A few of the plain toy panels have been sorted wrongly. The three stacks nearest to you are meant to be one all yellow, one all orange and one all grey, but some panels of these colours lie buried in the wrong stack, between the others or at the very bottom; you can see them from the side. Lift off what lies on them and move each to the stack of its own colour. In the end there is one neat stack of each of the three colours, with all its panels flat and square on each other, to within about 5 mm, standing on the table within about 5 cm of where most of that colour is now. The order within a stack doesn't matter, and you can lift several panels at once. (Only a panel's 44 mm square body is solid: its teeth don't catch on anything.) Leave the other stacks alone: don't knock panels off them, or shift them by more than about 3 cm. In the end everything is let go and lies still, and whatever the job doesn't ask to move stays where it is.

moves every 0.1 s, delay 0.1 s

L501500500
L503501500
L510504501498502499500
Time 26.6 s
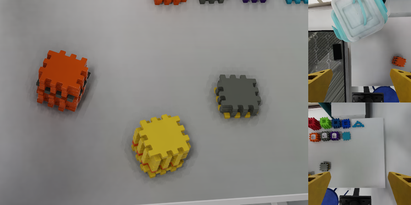C553 R618605404491589545599502516094 L444603375490587548598500519094

L518506501497504499500
L528511502495506498500
L535516502493507497500
L526512501494505498500
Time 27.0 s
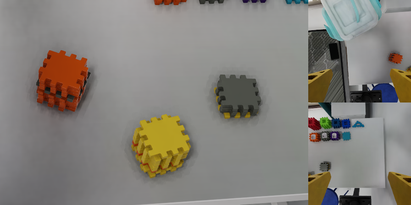C553 R618605404491589545599502516094 L453607376496590544599499511094

L525515501492504498500
L527520502490504499500
L529522502489505499500
L529525502488505499500
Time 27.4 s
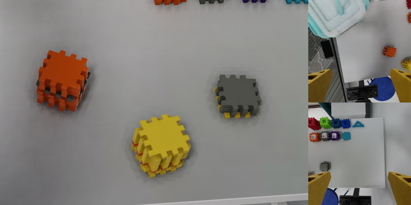C553 R618605404491589545599502516094 L463612376501594534600498503094

L528526501487505500500
L530528501486505501500
L530530501486505502500
L529531501486505502500
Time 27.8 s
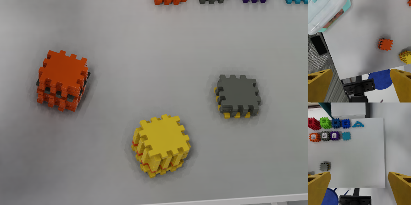C553 R618605404491589545599502516094 L473622377503598519600498496094

L529531501486505503500
L519521501491502502500
L520521501495503502500
L522523501498504502500
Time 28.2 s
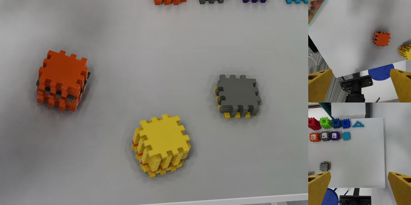C553 R618605404491589545599502516094 L481630376501600506600499491094

L530528503499506501500
L520521503499503501500
L520521503498503501500
L524523504499504501500
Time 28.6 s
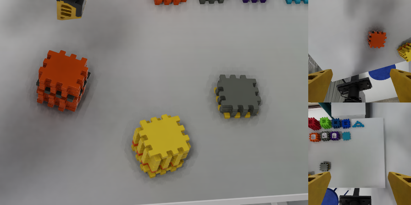C553 R618605404491589545599502516094 L489638377501600505599500485094

L530529504499506502500
L527529503498506502500
L522524502499504502500
L517519503499503501500
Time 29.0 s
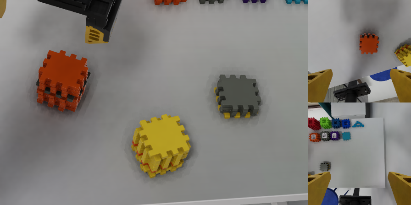C553 R618605404491589545599502516094 L498647378500600503597500477094

L514515502
L511514503500502501500
L509513502
L507512502
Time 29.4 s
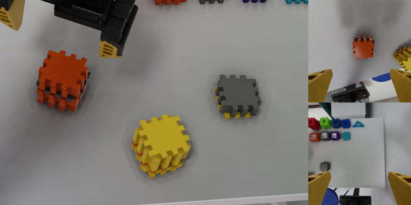C553 R618605404491589545599502516094 L501651378500600502597501475094

L506511502
L505509502501501500500
L504510502
L503510502
